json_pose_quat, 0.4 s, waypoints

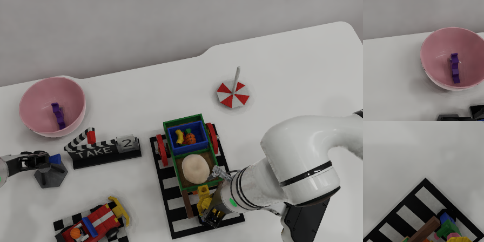R 274 -32 116, 19 18 -97, -73 68 -1, 27. L 438 290 148, 50 -9 -86, -16 -99 1, 59. Camera 111 68 804, 45 -11 -89, -25 -97 0
{"right": {"position": [0.274, -0.032, 0.116], "rotation": [0.123, -0.394, 0.909, 0.048], "gripper": 0.027}, "left": {"position": [0.438, 0.290, 0.148], "rotation": [0.026, 0.962, -0.078, 0.259], "gripper": 0.059}}

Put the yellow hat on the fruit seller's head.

{"right": {"position": [0.274, -0.032, 0.105], "gripper": 0.000}, "left": {"rotation": [0.026, 0.962, -0.079, 0.260], "gripper": 0.060}}
